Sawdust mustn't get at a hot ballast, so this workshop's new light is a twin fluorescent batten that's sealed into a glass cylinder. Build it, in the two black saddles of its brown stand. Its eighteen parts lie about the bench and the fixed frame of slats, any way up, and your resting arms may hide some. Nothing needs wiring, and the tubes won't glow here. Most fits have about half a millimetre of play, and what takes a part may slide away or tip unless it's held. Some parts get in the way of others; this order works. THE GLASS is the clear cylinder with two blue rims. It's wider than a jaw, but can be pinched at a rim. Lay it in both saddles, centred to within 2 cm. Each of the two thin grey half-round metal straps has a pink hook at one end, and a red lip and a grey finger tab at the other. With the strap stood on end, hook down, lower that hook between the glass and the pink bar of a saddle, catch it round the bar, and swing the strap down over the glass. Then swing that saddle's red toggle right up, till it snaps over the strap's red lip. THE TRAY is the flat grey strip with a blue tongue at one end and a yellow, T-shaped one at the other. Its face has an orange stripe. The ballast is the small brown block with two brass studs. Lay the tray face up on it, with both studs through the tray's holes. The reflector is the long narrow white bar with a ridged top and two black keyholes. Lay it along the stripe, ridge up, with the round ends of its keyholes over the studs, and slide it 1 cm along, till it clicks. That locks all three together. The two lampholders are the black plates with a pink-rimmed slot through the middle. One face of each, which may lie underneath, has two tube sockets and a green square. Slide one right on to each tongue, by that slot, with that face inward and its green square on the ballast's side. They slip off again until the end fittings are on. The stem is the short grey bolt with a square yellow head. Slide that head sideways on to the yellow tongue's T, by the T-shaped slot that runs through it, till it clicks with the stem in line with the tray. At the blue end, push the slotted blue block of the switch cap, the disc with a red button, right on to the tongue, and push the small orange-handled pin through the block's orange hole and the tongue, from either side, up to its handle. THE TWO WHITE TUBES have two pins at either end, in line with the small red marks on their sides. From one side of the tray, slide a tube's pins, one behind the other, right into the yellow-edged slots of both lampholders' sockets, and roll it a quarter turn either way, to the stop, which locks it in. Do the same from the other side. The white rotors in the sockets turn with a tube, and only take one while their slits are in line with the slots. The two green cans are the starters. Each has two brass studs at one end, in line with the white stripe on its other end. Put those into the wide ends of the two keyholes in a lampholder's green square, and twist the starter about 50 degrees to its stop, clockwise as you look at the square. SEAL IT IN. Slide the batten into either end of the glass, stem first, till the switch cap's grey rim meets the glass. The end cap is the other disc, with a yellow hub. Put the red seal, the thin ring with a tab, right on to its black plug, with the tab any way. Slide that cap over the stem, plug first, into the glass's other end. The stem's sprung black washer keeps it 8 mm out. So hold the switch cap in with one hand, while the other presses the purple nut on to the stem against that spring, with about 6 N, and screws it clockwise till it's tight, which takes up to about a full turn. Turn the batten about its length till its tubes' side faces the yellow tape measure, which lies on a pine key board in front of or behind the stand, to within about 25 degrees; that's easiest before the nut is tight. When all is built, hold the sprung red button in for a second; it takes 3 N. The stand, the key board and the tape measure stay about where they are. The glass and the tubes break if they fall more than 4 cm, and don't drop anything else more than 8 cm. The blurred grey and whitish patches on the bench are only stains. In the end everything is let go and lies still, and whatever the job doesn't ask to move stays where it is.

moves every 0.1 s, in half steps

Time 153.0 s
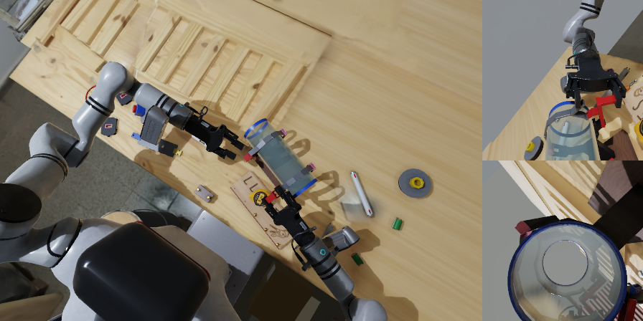C577 R503658261440500580446574460055e521637158 L482654287582533453447575460040e383630285

R503500503501500499490
R501500501501500499491
R501500501500500500491
R503500503500502500492
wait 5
R500502500500500500514
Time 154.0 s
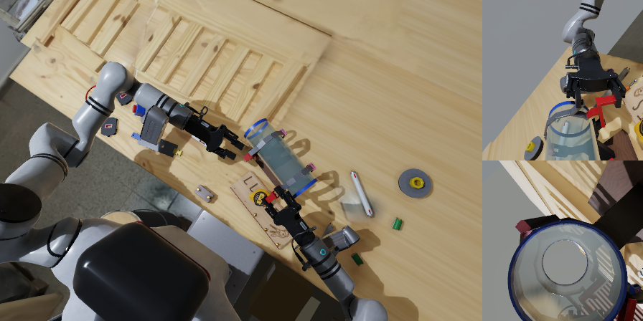C577 R503658261440500580447575460055e521637158 L482654287582533453447575460040e383630285

R499502499500500500510
R500502500500500500507
hold
R496498499
R496498499
R496498499
R496498499
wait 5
R506500492 L503494500513500510500
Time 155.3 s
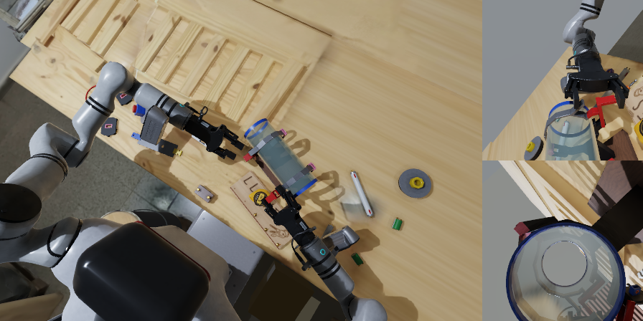C577 R503658260440500580447575460062e521637158 L482654287581535453445574461040e383629286

R511500486 L506488500525500520500
R517500483 L507484504531500523500
R516500482 L508488506531500523500
R516502482 L510486504531502523500
R517502483 L511486503529504524500
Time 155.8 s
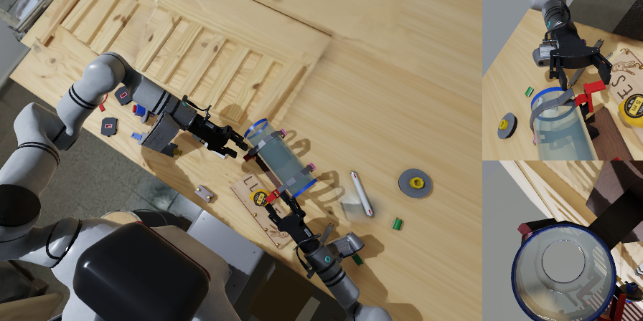C577 R505658256440500580447575460062e522636157 L485650287571561465430567477040e383619295

R517500483 L516484504531506523500
R517500483 L517484503531506523500
R511500489 L518482502529506524500
R506500497 L521482502529506524500
L525480503528506526500
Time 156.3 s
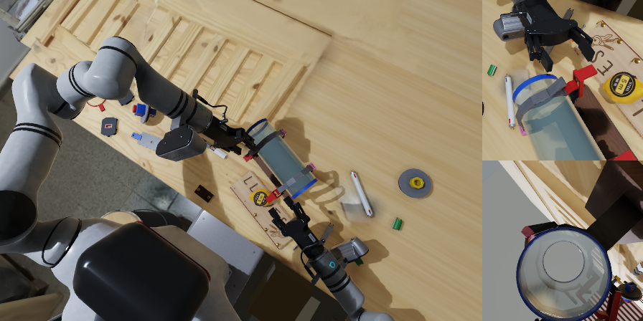C577 R508658254440500580447574460062e523635156 L489647287552583480415552494040e399603306

L528480500528508526500
L534478500528508526500
L535478496525508526500
L540476495522508526500
L540480495521508524500
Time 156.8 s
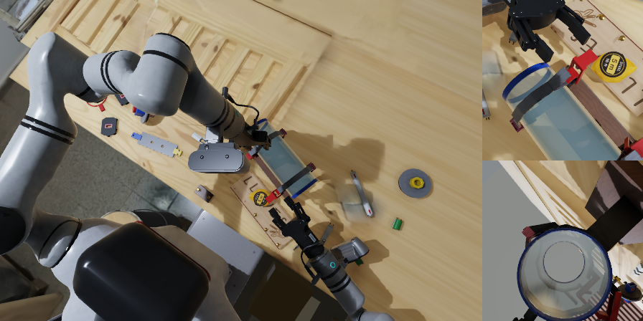C577 R508658254440500580447575460062e523635156 L497643288529596497405530508040e425585304

L530484493515506516500
L524494493510504510500
L521502499508502509500
L520504497507502507500
L517502497504502507500
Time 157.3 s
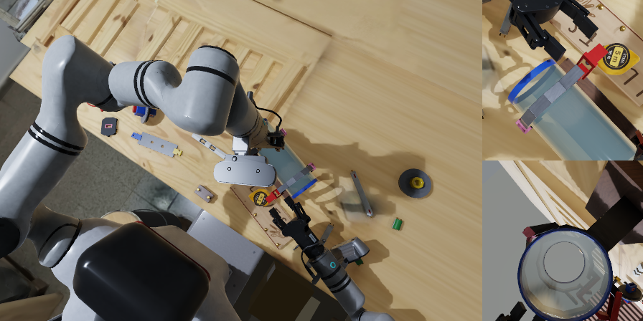C577 R508658254440500580447575460062e523635156 L503642287520598504403520512040e438579297

L514502497504502507500
L514500497506502506500
L514502497504502504500
L513502499504500504500
L507500499
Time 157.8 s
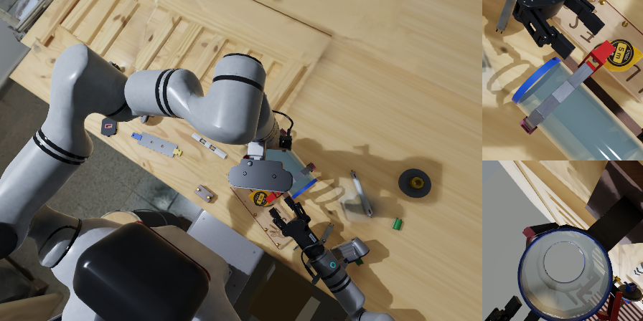C577 R508658254440500580447575460062e523635156 L506642287516598507402515513040e444577292

L504500499
hold
hold
hold
hold
R501498501509506489460
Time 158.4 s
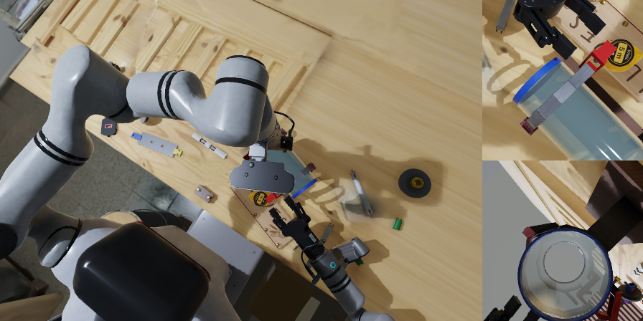C577 R508658254440500580448576462056e522636155 L506642287516598508402515514040e445577291

R503496506516510476460
R501496507517512475462
R501496507517512475480
R501496507516512476491
R503496509517512475500
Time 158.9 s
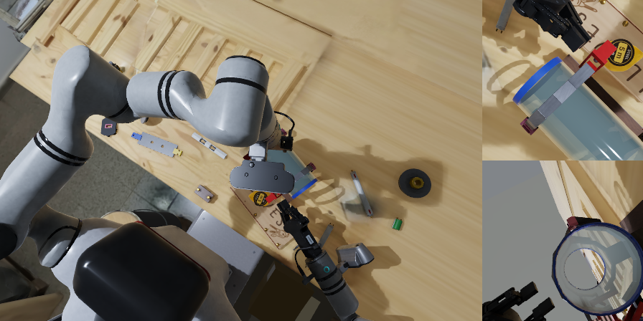C577 R509657256449500586466592480012e515637152 L506642287516598508402515514040e445577291

R503496509516512473500
R501496507513512473500
R501496507514512472500
R503496509514512472500
R503496509513512473500
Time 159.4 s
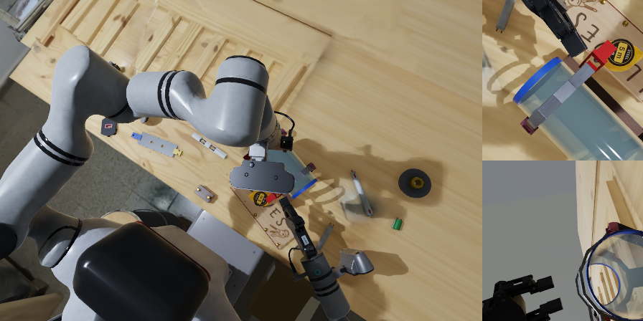C577 R510655258459500591491599495012e506638151 L506642287516598508402515514040e445577291

R501496507513512473500
R501498504507508485500
hold
hold
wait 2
R496500510
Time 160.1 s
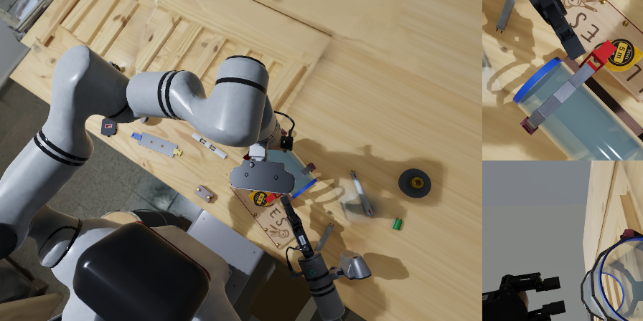C577 R510655259463500593501600500012e502639151 L506642287516598508402515514040e445577291

R491500520
R487498521
R490498518
R493500515e514498497
R494500508e516494493
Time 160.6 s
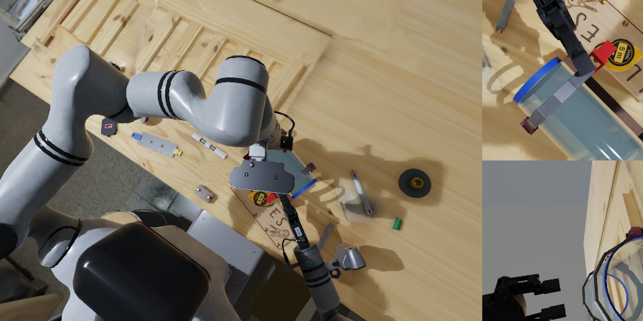C577 R508655263463500593500600500012e502639152 L506642287516598508402515514040e445577291

R497500506
R496500510
R493500513
R493500510
R494498506501498501488
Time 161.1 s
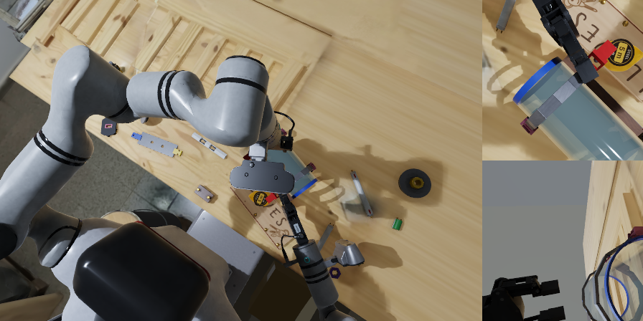C577 R508655265463500593501600500008e503639152 L506642287516598508402515514040e445577291

R497498503501498501488e511496497
Re509496494
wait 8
R499500499
R500498497
hold
hold
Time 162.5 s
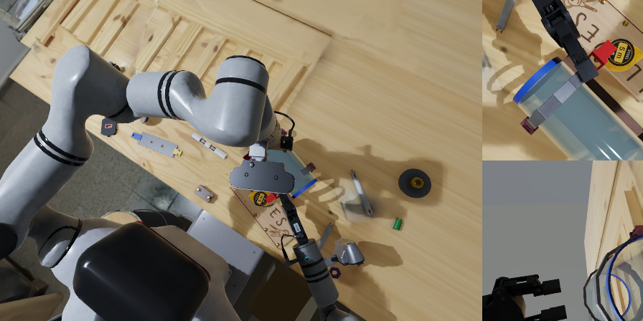C577 R507655265462500593500600500004e505639152 L506642287516598508402515514040e445577291

Re506494492
Re506494492
hold
hold
hold
hold
R501498499
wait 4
R501500499500500500514
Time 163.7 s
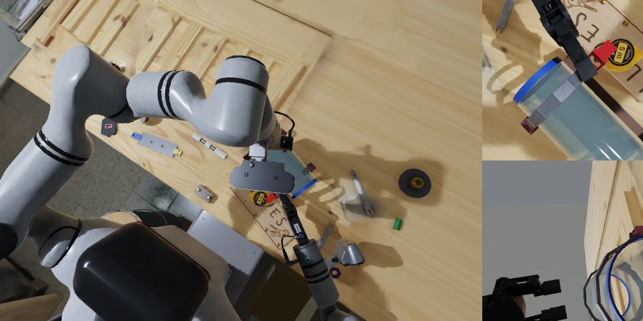C577 R508654265462500593500600500004e506638151 L506642287516598508402515514040e445577291

R501500499500500500509
R500500500500500500506
hold
hold
R501504501
R501504501
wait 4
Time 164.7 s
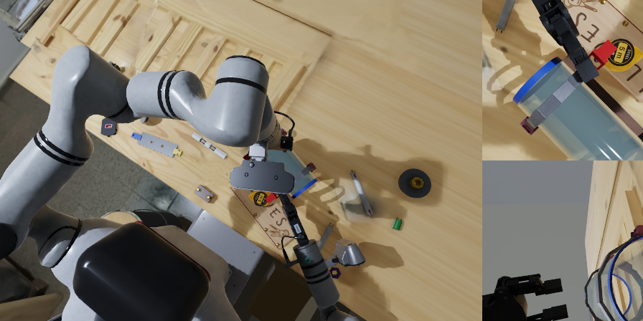C577 R508654265462499593500600501012e506638151 L506642287516598508402515514040e445577291

R506502489
R509500480
R510500479
R506502486
R506502489
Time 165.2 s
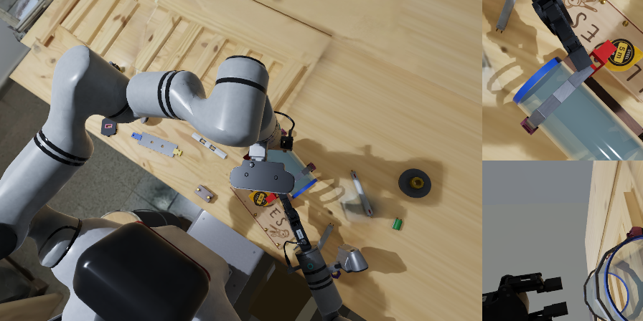C577 R509654262462499593500600501012e506637150 L506642287516598508402515514040e445577291

R507500487
R507500485
R506502486
R506502486
R506500489
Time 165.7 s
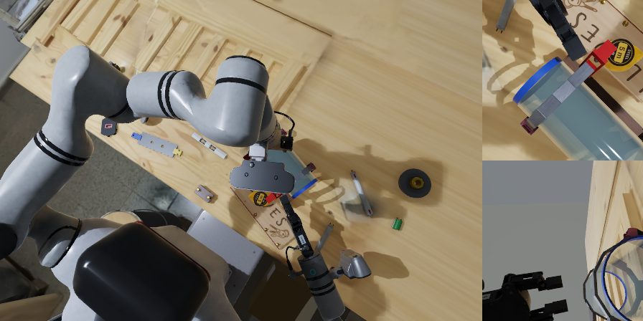C577 R510654259462499593500600501012e506636148 L506642287516598508402515514040e445577291

R504500493
hold
hold
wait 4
R494506497493492513540
R489510491487486527540
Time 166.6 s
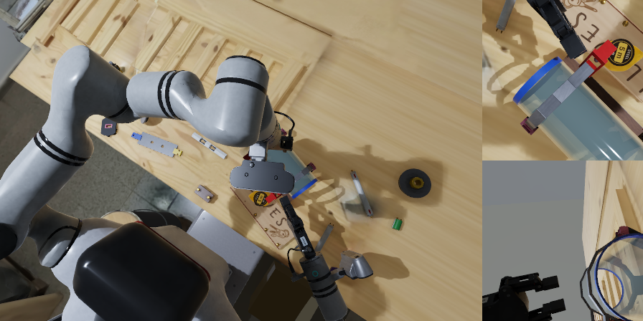C577 R510655257459500591493600497034e508636148 L506642287516598508402515514040e445577291

R486510489486482528539
R486510489487480527520
R486510491486480525509
R485510490484480527500
R485510493484482524500
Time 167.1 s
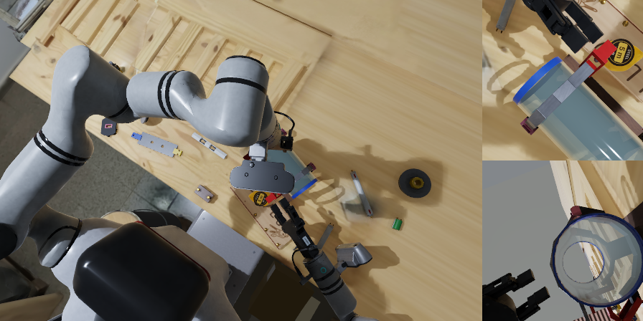C577 R507658254445500583469593480063e519635152 L506642287516598508402515514040e445577291

R483510500484484521500
R480504511491490511500
R481500518
R483498520
R484498518
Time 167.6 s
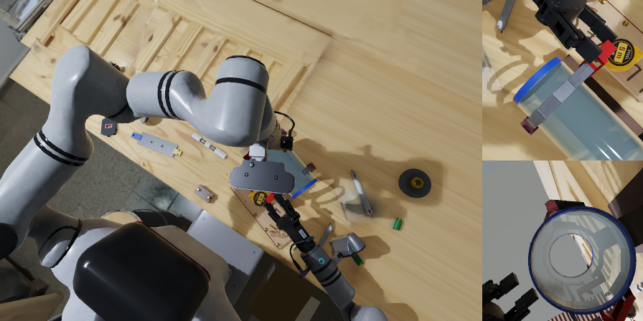C577 R503659257440500580464589473063e522635155 L506642287516598508402515514040e445577291

R487498515
R490500510
R494498508493500513500
R497496511484500524500
R503494511480500528500
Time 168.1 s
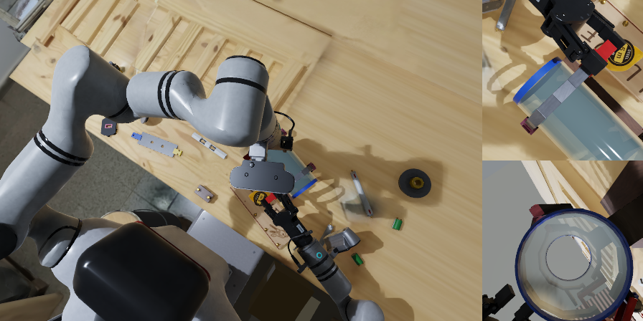C577 R502659260440499580453582466063e522636156 L506642287516598508402515514040e445577291

R507494510479498527500
R504498504489498514500
hold
hold
hold
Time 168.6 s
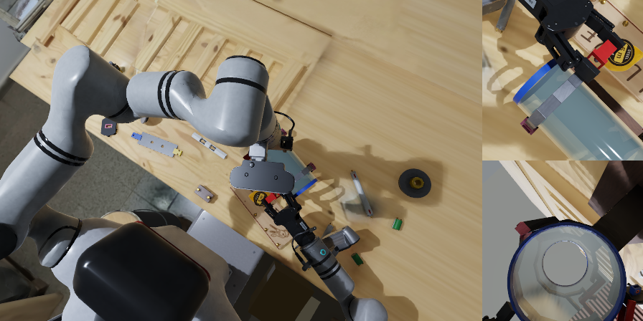C577 R503658261440500580447574460063e525635156 L506642287516598508402515514040e445577291

hold
R499498501500500500490
R500496503500500500490
R501496501500500500485
R501498501500500500490
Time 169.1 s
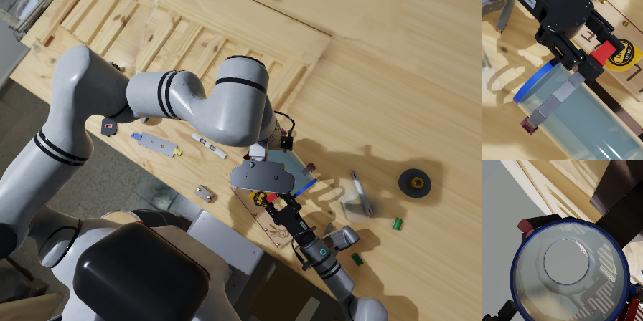C577 R503657261440499580446575460049e525635156 L506642287516598508402515514040e445577291

R501500501499500499494
hold
hold
hold
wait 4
R501500501500500500493
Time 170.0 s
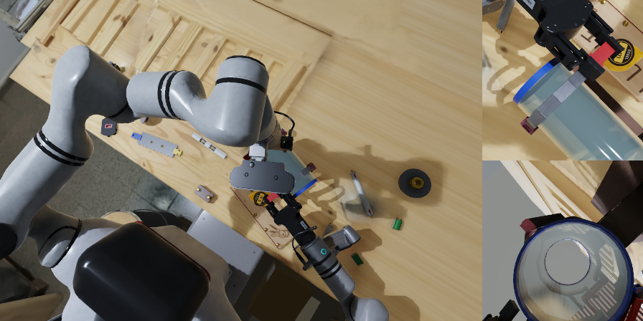C577 R503657261440500580447575460046e525635156 L506642287516598508402515514040e445577291

R501498501500500500493
R501498501499500501490
R501498501499500501492
R503498500500500500490
R503498500500498500491
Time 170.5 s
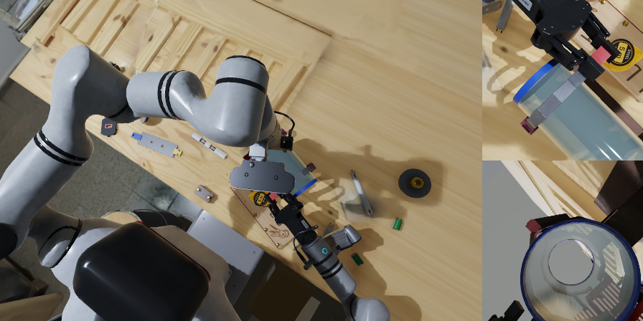C577 R504656262440499580446574460035e525635156 L506642287516598508402515514040e445577291

R501498501499498499488
R501500501499500499492
R501502499500500500495
hold
hold
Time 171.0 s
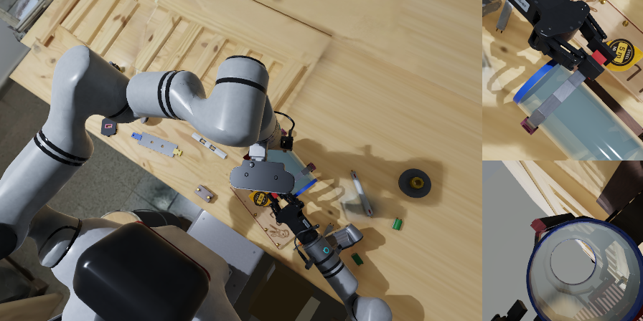C577 R504655262440499580446574460027e526634157 L506642287516598508402515514040e445577291

hold
R500502500499500499507
hold
hold
hold
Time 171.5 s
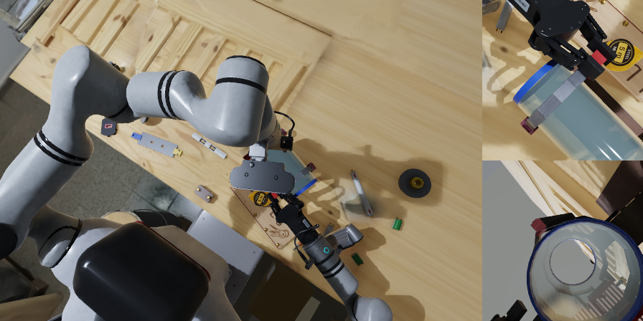C577 R504655262440500580447574460027e526634157 L506642287516598508402515514040e445577291

hold
hold
R499502499500500500514
R499502499500500500513
R501500501500500500508
R503496503
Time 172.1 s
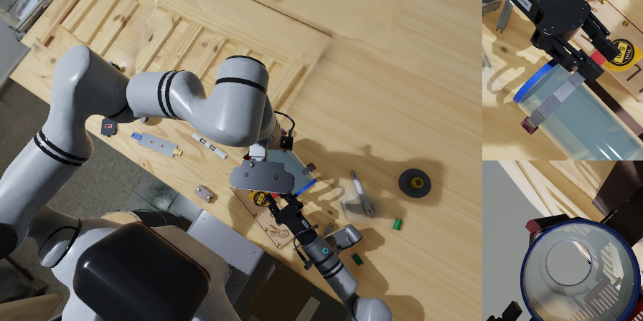C577 R504656262440501580447574459038e526634156 L506642287516598508402515514040e445577291

R503496503
R503496503
R503494503
R503494503
R503494503
R503496503
R503496503
R501496501
R501496501
R501496501
R501496501
R501496501
R501496501
R500496500
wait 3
R514498480
R530498462
R534494461492502500492
R529482466482502498492
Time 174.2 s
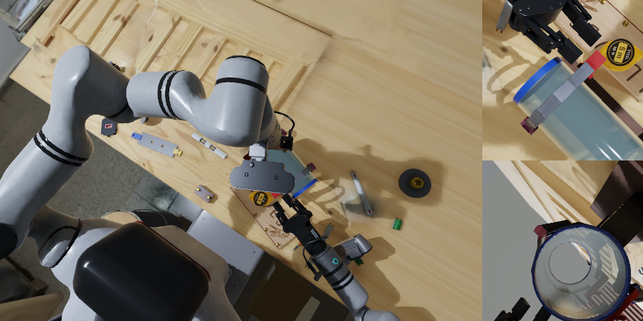C577 R509654256440503580446572457034e528630152 L506642287516598508402515514040e445577291

R530476473473506496495
R534476475465508493500
R538486471463508491500
R541494468463508491500
R547502465462510493500
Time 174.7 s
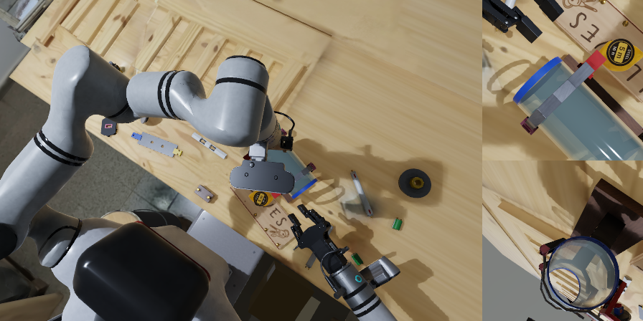C577 R517650250446528579444559442032e534614141 L506642287516598508402515514040e445577291

R548506464463510491500
R551512461463512491500
R554516458463512491500
R557520458463512491500
R557522458465514490500e514436500
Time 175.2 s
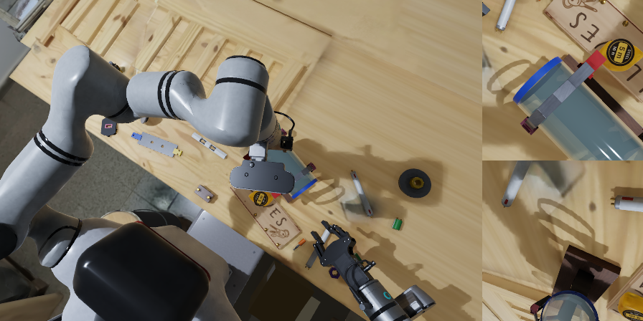C577 R532653239459558570438539431032e541591138 L506642287516598508402515514040e445577291

R557524458465516490500e510440502
R554528458466516491500
R553530459468516490500
R551530461468516490500
R550534462468518487500
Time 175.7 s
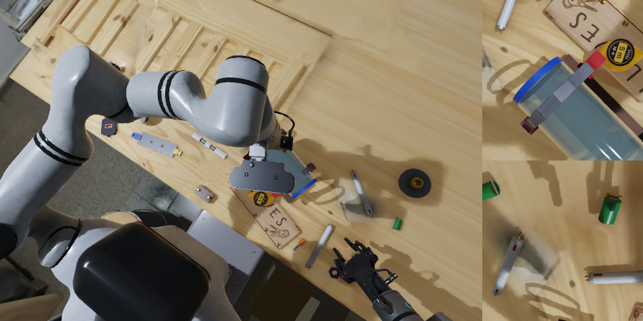C577 R546661228474580554429522434032e544577140 L506642287516598508402515514040e445577291

R548536466469518486500
R527520482483508491500
R523520489486506491500
R523530483482512493500
R523526486483510491500
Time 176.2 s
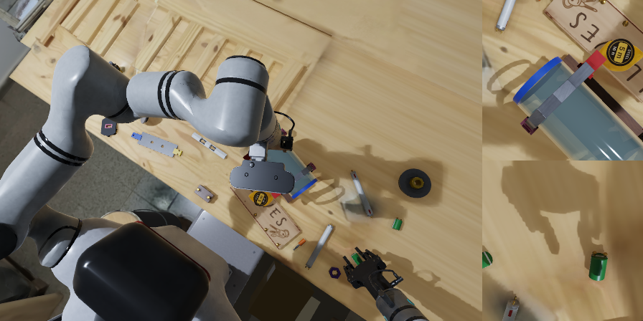C577 R553669223486591540422515440032e547570146 L506642287516598508402515514040e445577291

R514512494492504494500
R509512497493502493500
R510518496492508494500
R509514497492504494500
R507512499493502496500
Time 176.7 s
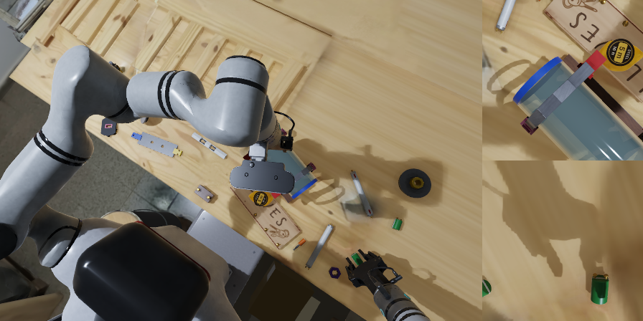C577 R556673221492594534419514443032e550569149 L506642287516598508402515514040e445577291

R504510499494502497500
R503512497494504497500
R503512497494504497500
R503512500494502497500
R501506501
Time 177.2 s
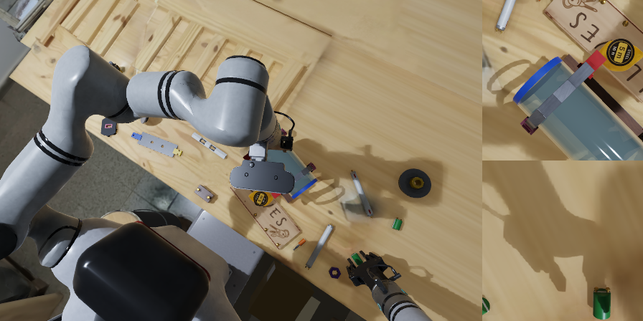C577 R558676220496596528417513446032e552569152 L506642287516598508402515514040e445577291

hold
hold
hold
R507518493
R514534486
R514536483
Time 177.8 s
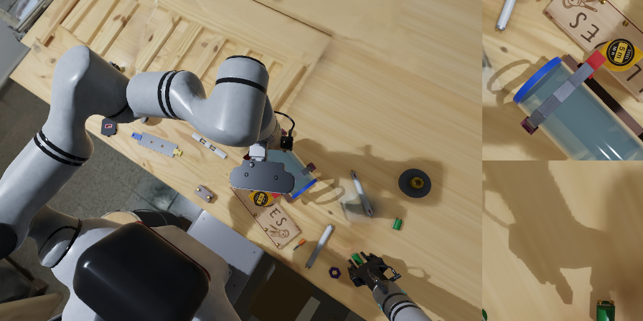C577 R560680218496596528418513445032e552573152 L506642287516598508402515514040e445577291

R509530492
R506524497501502501500
R503520500
R501516499
R500514500
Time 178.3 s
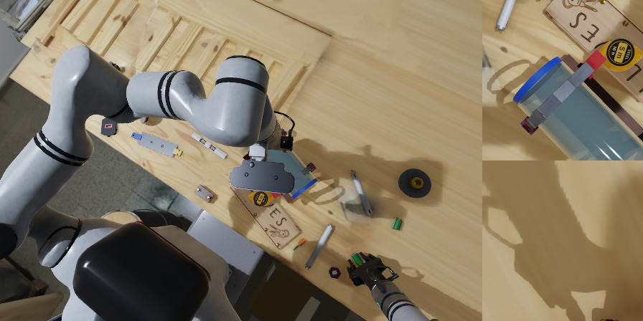C577 R561685218496596529417513446032e553577151 L506642287516598508402515514040e445577291

R501512504
R500512506
R500514506
R499512504
R500504503
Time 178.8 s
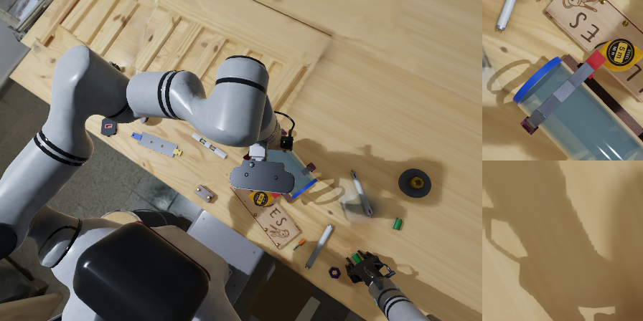C577 R561688218496596529417513446032e553580152 L506642287516598508402515514040e445577291

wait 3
R501502501
R501504501
R500504500
R500504500
R500506500
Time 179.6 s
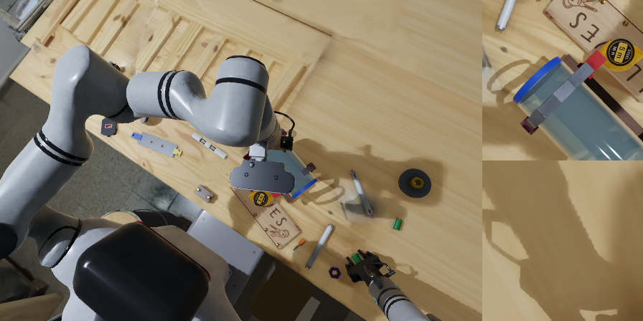C577 R561688219496596529417513446032e553581152 L506642287516598508402515514040e445577291

R499506499
R500500500
hold
R500498500
R499496499
R501498499
hold
R501500499500500500490
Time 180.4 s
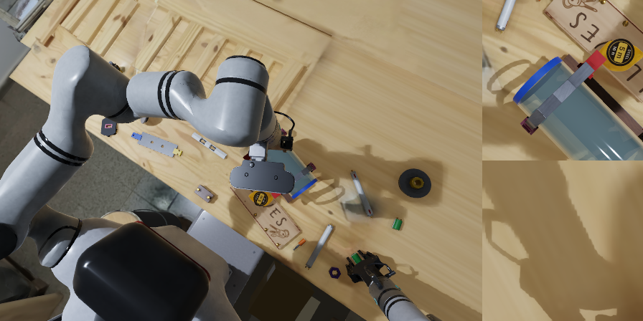C577 R561688219496596529417513445030e553580152 L506642287516598508402515514040e445577291

R501502499500500500490
R501502499500502500472
R500502500500502500477
R499500501500500500483
R497500500500498500483
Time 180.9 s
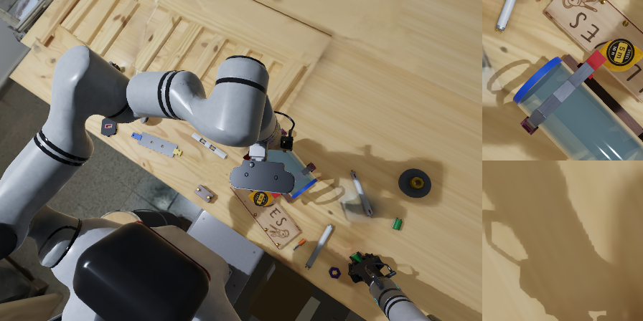C577 R561688218496596529417513446018e553581152 L506642287516598508402515514040e445577291

R497500500500500500483
hold
hold
hold
hold
R499476499 L490480507500498500500
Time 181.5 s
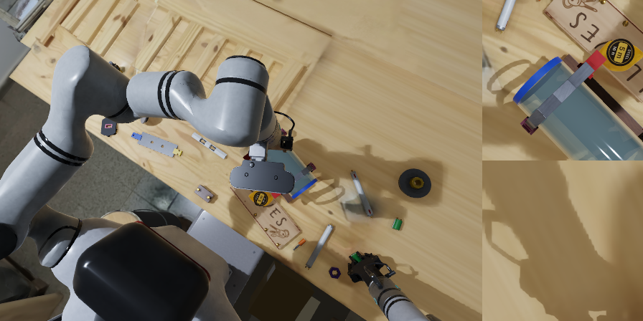C577 R561688219496596529417513446018e553579152 L506642287516598508402514514040e444576291

R497452500500498500490 L482460513500494500500
R491438506499490499490 L481454515500492500500
R482436507499486499490 L483460514500494500500
R482440513501486499490 L486466511500494500500
R476444513500486500490 L486468511500494500500
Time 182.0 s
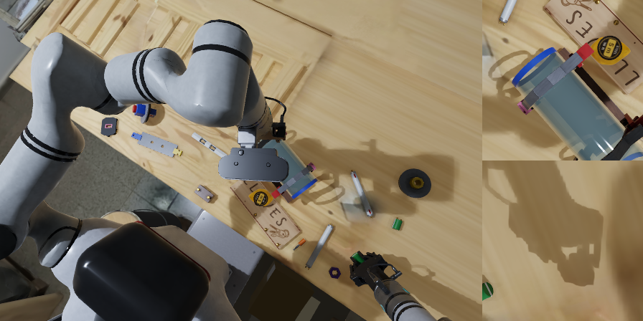C577 R557673221493596529422513438018e551569152 L502632290515599509401514508040e442571293

R467444515499484499490 L484468510500494500500
R464440521500480497490 L484466513500492500500
R479464513501488499490 L491478506
R474472514500490500490 L491478506
R459464521500484500490 L486472508500496500500
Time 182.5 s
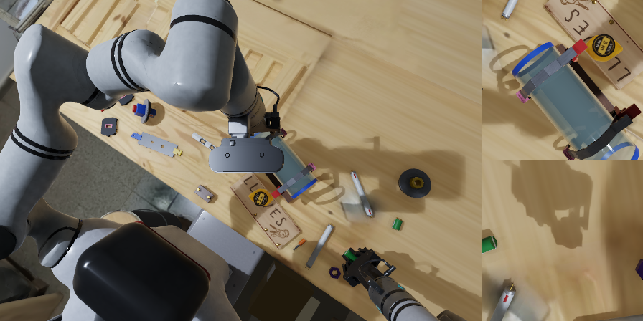C577 R548662225490596528431513429018e550562154 L498626292514599509401514504040e440567293

R452452531501480499490 L484466513500492500500
R472472517501488499490 L493478507
R469478520501488499490 L491478506
R453474526501484499490 L486472508500496500500
R442468535501478499490 L486466511500492500500e484468498
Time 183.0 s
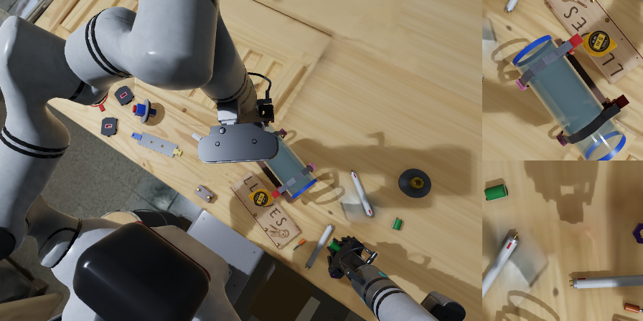C577 R537654231487596527442515420018e552560159 L495619295513599510401513499040e439563293

R464480521501486499490e514514517 L491480506e487474498
R462484524503486500490 L493476507500496497500
R449486528501484501490 L487472510
R436480538503480500490 L486466511500494500500
R462488524501486499490 L491478506
